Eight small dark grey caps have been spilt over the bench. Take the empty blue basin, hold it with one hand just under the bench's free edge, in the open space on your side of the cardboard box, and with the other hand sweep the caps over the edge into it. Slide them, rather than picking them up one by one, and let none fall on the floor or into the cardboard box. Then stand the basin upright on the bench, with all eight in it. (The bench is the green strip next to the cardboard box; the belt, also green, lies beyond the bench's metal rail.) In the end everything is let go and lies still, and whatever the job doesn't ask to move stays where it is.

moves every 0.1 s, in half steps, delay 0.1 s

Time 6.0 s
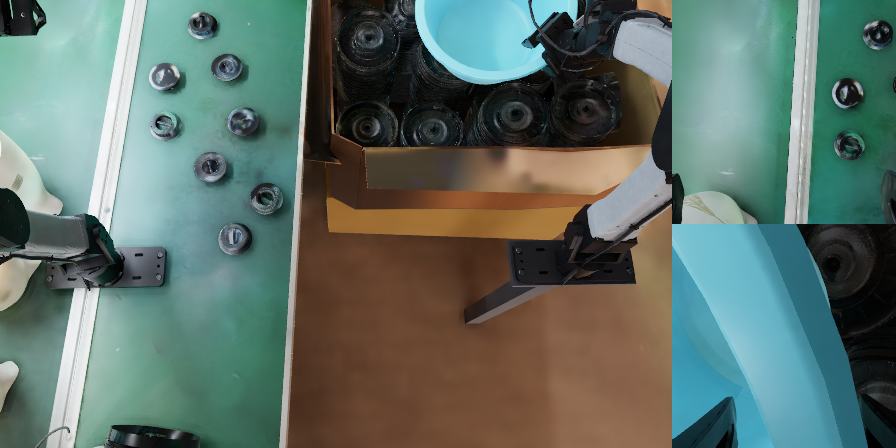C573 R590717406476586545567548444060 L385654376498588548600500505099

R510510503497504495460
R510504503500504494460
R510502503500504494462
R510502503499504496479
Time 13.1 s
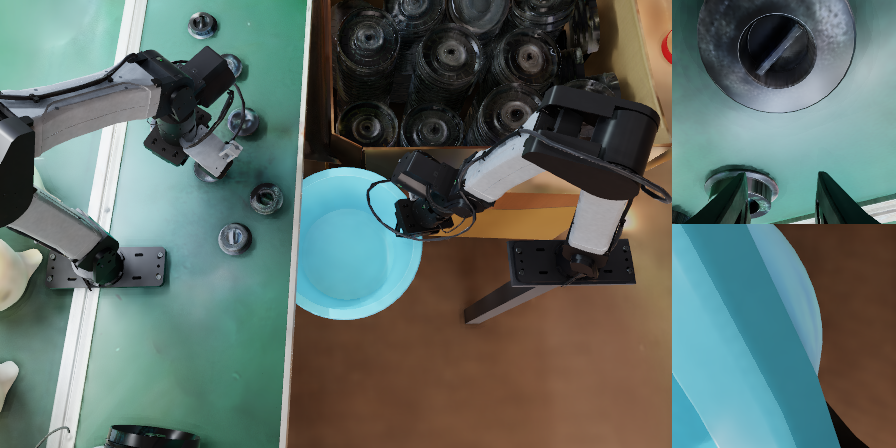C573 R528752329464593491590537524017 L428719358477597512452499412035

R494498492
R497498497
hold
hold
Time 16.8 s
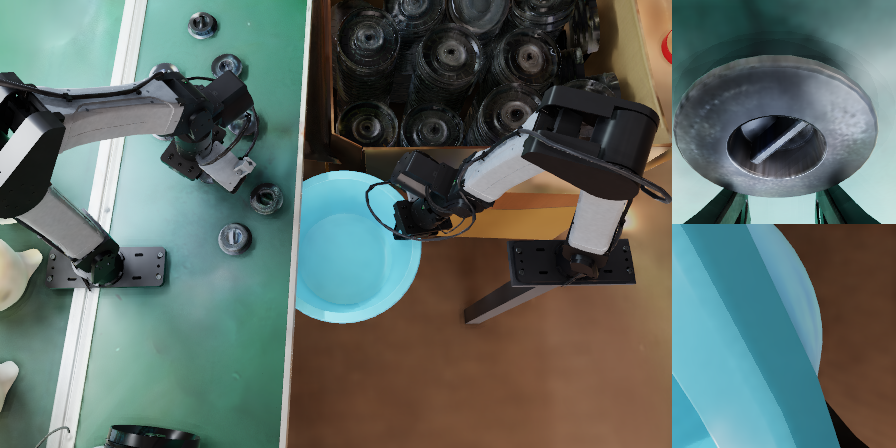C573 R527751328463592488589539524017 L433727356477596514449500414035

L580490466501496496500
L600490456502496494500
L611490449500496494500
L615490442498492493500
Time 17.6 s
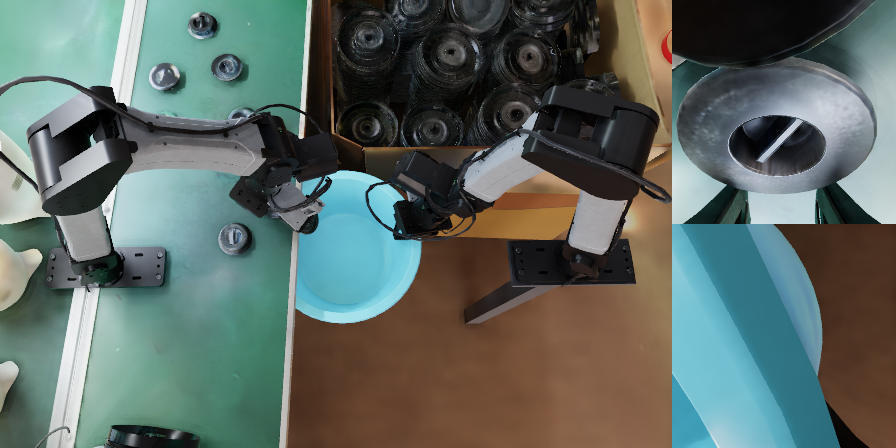C573 R527751328463592488589539524017 L464727339477596517444502417035

L608492436496488492500
L590482447496488492500
L575472455495490494500
L539444470495488494500
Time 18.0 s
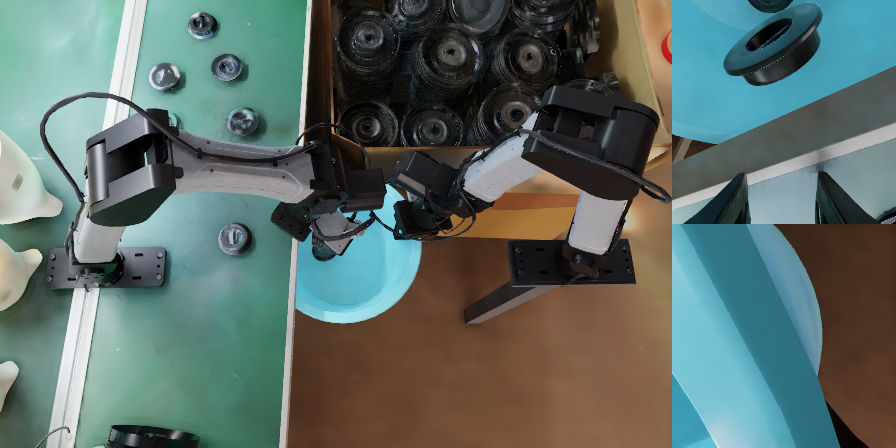C573 R527751328463592488589539524017 L480726329477596517446502416035

L510424482495486494500
L453438483495472494500
L417448478497460489500
L373462470498446487500
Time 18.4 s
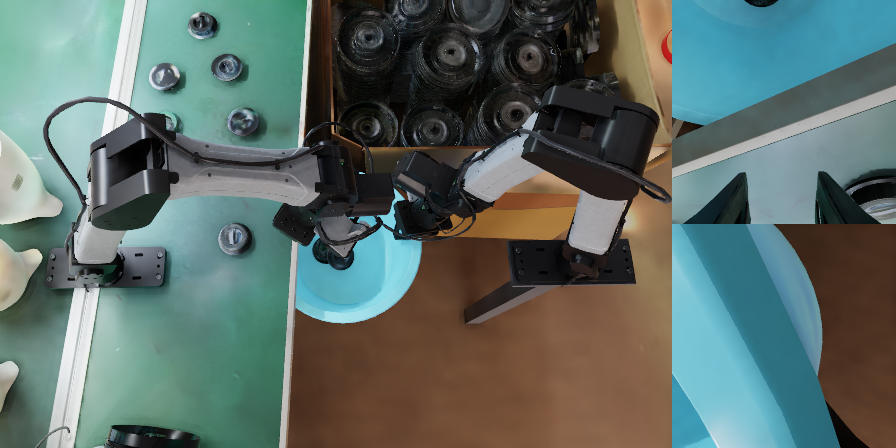C573 R528751328463592488589539524017 L477719326473595515452500412035

L357476468498438487500
L362492471497438491500
L376504475497438491500
L410514480496450492500
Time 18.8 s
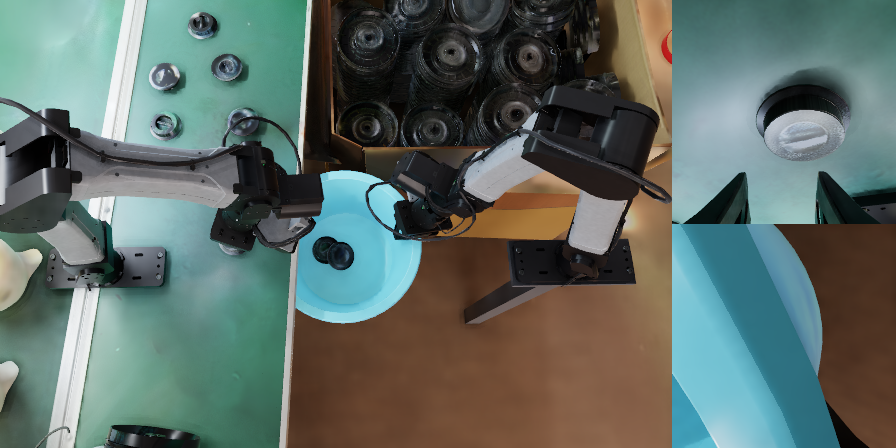C573 R528751328463592488589539524017 L454717322472596510474502404035

L434516483496458492500
L470508488496472492500
L488500490495482494500
L504494495496490492500
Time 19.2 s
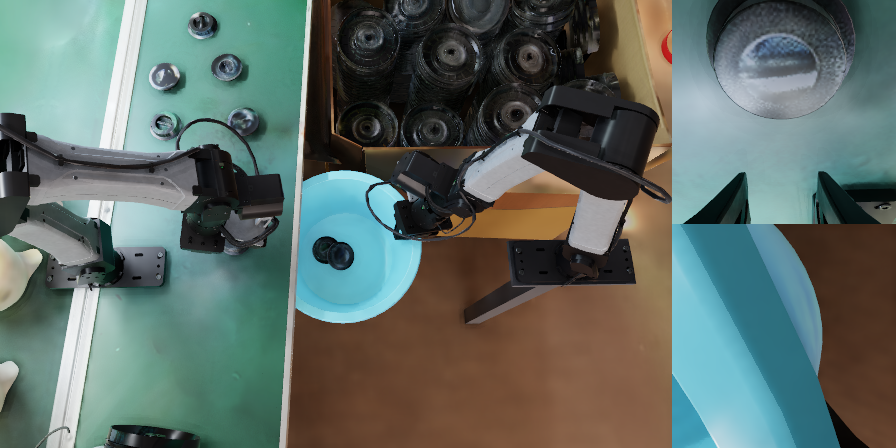C573 R528751328463592488589539524017 L440720320472596504495503400035

L504494495496492492500
L503494497496494492500
L503492497495494494500
L505494497497496495500
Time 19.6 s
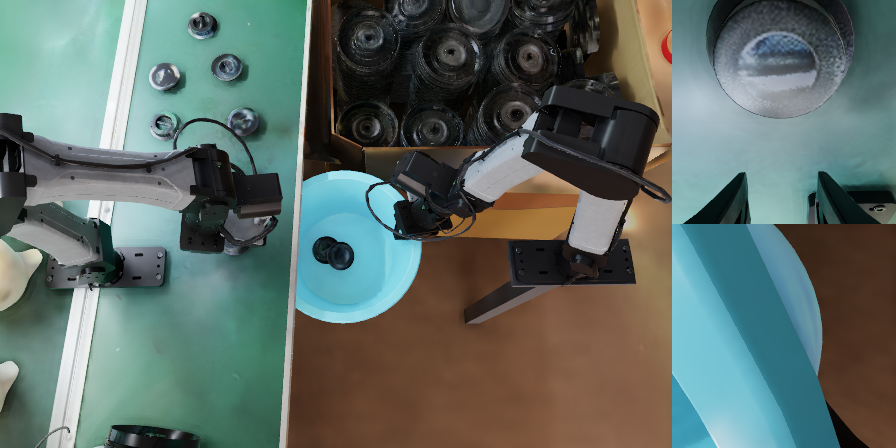C573 R528751328463592488589539524017 L440720319473596503497502400035

L503496497
L503496499
hold
hold
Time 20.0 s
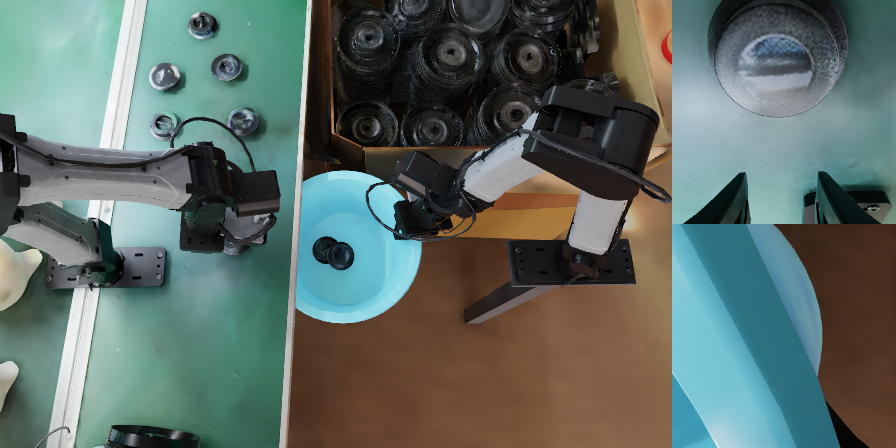C573 R528752328463592488589539524017 L441720319475597501499501400035

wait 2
L499514502
L499530504
L497536501
L494536500498502508500
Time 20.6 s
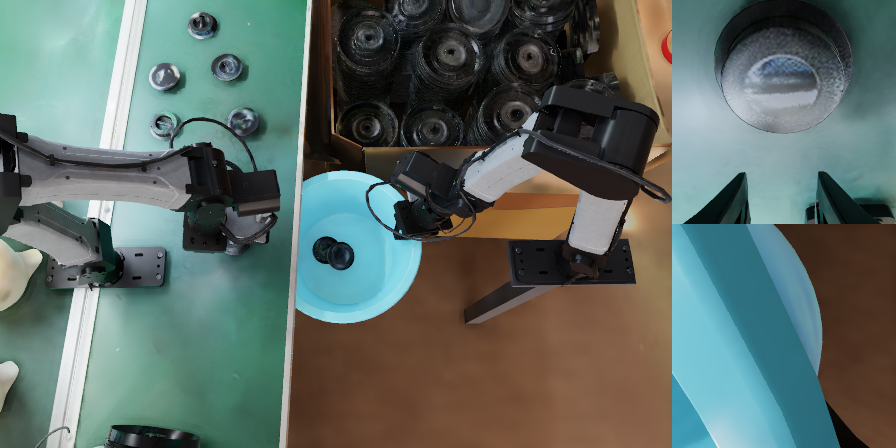C573 R528752328463592488589539524017 L442721319477597502499502400035

L501532498497502510500
L505530497498502508500
L516520497498502506500
L525512495
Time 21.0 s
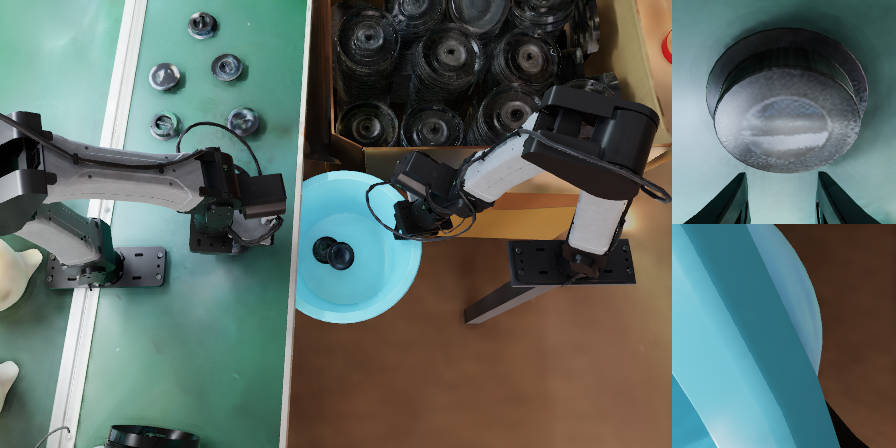C573 R528752328463592488589539524017 L443726320476597501499501400035

L547504498
L564500497
L590500495
L605502493
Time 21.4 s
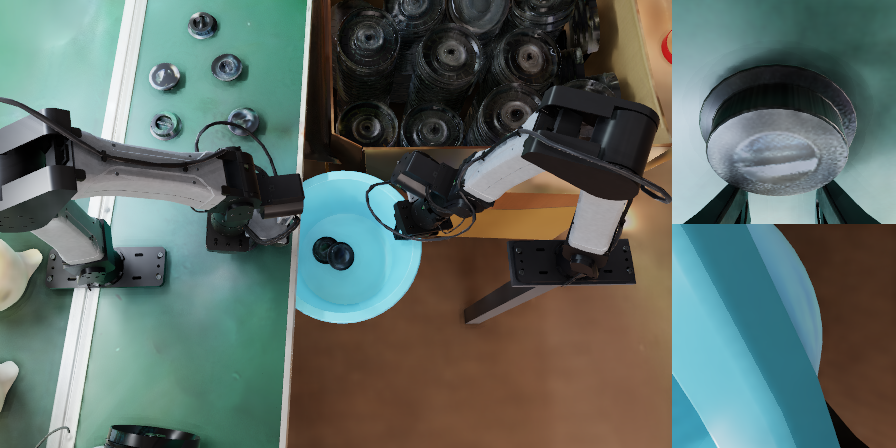C573 R528751328463592488589539524017 L451727320476597501500501400035

L616502492
L618504491
L608504490
L598506489
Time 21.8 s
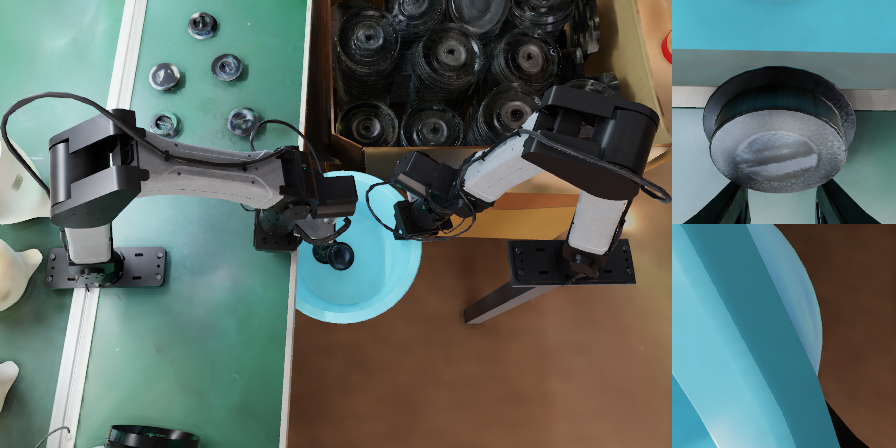C573 R528751328463592488589539524017 L471726320476597501500501400035

L569486488
L552470489
L521452507499510504500
L501444523499516502500
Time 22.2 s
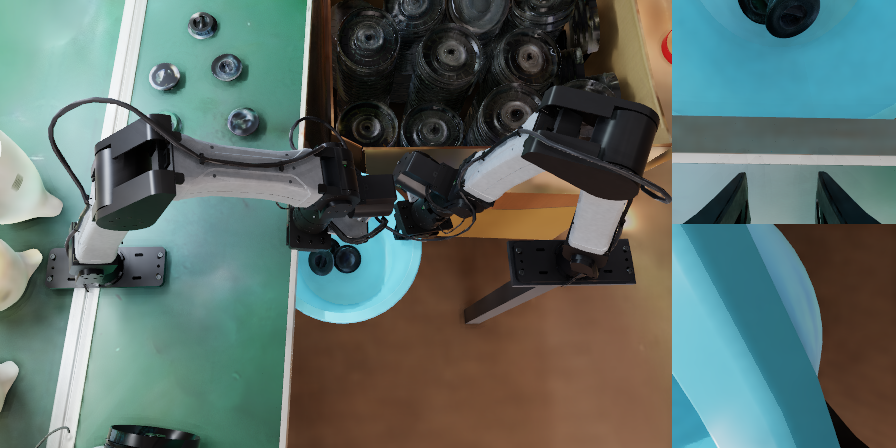C573 R528752328463592488589539524017 L482722320476597501500501400035

L467466565501536504500
L449476608502552501500
L430482642503570499500
L420488655504582501500
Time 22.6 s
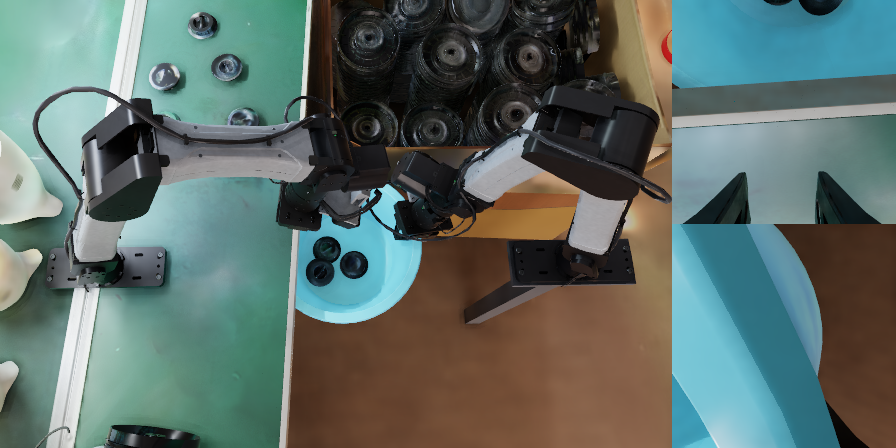C573 R528752328463592488589539524017 L478717327474597501491498400035

L413492655505592506500
L412494653506596508500
L413494651505598510500
L411492650503600511500
